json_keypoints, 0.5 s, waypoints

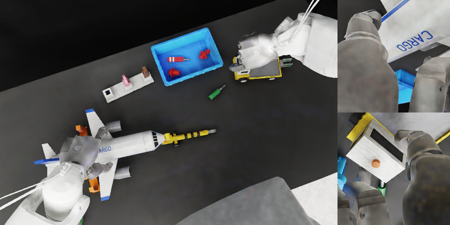R 504 -283 64, 25 -7 -97, -27 -96 0, 44, tips -47 -72 198, -42 -125 197, -19 -80 96, 0 -82 92, 20 -87 81. L 389 203 116, -2 -13 -99, 99 -14 0, 73, tips -53 61 200, -52 145 200, -17 78 100, 1 80 93, 21 83 84. Camera 256 60 998, 19 -7 -98, -35 -94 0
{"right": {"points": [474.1, -274.7, 180.0, 512.8, -252.3, 64.1, 495.7, -314.2, 64.2], "thumb": [-46.8, -72.0, 198.0], "index": [-42.1, -124.8, 197.3], "middle": [-19.2, -79.8, 96.3], "ring": [0.2, -82.1, 92.4], "little": [20.0, -87.4, 80.9]}, "left": {"points": [391.2, 218.3, 235.1, 434.8, 196.4, 116.0, 342.7, 209.3, 116.2], "thumb": [-53.0, 60.6, 199.9], "index": [-52.3, 144.9, 199.5], "middle": [-16.8, 78.4, 100.1], "ring": [1.1, 79.7, 92.8], "little": [20.9, 82.5, 84.4]}}

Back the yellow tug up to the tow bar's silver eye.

{"right": {"points": [473.7, -273.6, 176.9, 506.4, -271.6, 61.0, 501.0, -291.3, 60.9], "thumb": [-42.8, -80.1, 195.6], "index": [-39.8, -118.7, 196.0], "little": [20.0, -87.5, 80.8]}, "left": {"points": [391.2, 218.3, 235.0, 435.9, 196.1, 115.9, 341.4, 209.4, 116.2], "thumb": [-52.7, 61.4, 199.9], "index": [-52.1, 144.6, 199.6], "middle": [-16.7, 78.4, 100.2]}}
